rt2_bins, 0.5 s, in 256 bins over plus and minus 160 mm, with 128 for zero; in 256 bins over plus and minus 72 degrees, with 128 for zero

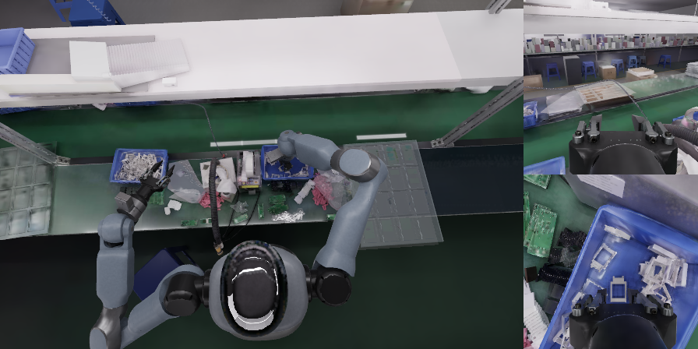R 513 -144 21, 0 0 -100, 92 40 0, 34. L 444 339 312, 86 -39 -34, -41 -91 0, 51. Camera 66 -18 1287, 31 -1 -95, -5 -100 0

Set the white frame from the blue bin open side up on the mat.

0 128 128 124 128 128 128 173 128 128 128 128 128 128 131
